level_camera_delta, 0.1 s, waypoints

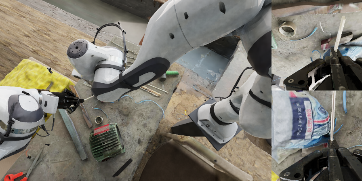R -169 639 235, 0 100 -1, 45 -1 -89, 3. L -288 641 176, 45 87 22, -46 0 89, 3. Camera 756, 0 94 34, 100 0 0

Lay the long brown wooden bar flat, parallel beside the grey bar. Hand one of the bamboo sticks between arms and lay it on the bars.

R500500499500500500521 L500499501500500500497
